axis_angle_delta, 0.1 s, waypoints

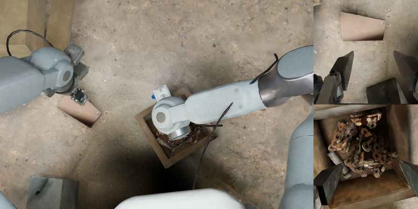R 328 -73 116, 8 -13 -99, 30 -94 15, 79. L 422 232 214, -1 0 -100, -60 -80 1, 56. Camera 107 20 1450, 21 -2 -98, -10 -99 0

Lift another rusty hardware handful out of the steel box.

right position: 0.2 -0.2 -1.4; rotation: 0.04 0.30 0.95 2.9; gripper: 7.9
left position: 0.0 0.1 0.0; rotation: 0.50 -0.74 0.45 0.4; gripper: 5.5
